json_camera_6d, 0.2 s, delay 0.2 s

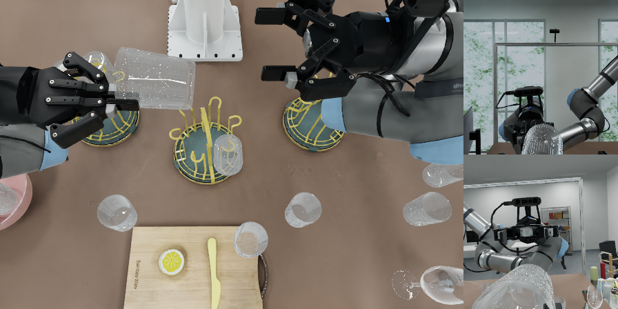R -135 -70 391, 99 2 14, 3 94 -34, 8. L 32 -136 363, -100 2 -8, -5 -91 40, 88. Camera 815, 7 -41 -91
{"right": {"position": [-0.135, -0.070, 0.391], "rotation": [0.143, -0.338, -0.930, 0.031, 0.941, -0.337], "gripper": 0.008}, "left": {"position": [0.032, -0.136, 0.363], "rotation": [0.063, -0.405, -0.912, -0.054, -0.914, 0.402], "gripper": 0.088}}

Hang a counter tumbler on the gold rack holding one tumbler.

{"right": {"position": [-0.084, -0.094, 0.366], "rotation": [0.066, -0.405, -0.912, 0.122, 0.910, -0.395], "gripper": 0.000}, "left": {"position": [0.032, -0.136, 0.363], "rotation": [0.063, -0.404, -0.912, -0.055, -0.914, 0.401], "gripper": 0.087}}
